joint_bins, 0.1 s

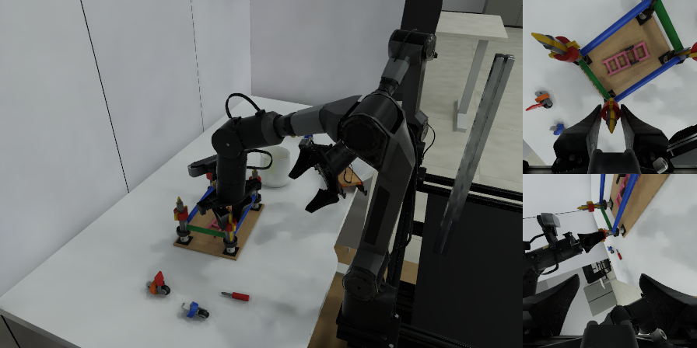R joints 75 104 -52 18 -27 88, 173 154 135, 40 84 -36, -34 -23 -91, 99. L joints -5 87 -60 -3 58 25, 300 268 97, 12 -7 -99, -48 -88 0, 30. Camera -31 842 643, 34 -77 -55, -91 -41 0

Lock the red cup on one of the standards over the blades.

128 128 128 128 128 128 255 129 129 128 126 128 139 67
